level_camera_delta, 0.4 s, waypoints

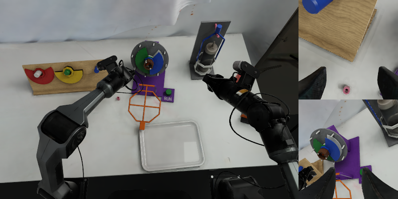R 198 571 331, -32 57 76, 81 57 -8, 31. L -155 766 434, -27 88 39, 86 4 50, 61. Camera 871, -1 91 42, 100 1 0

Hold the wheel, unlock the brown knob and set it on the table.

R470507557482503516499 L519474512517515508501
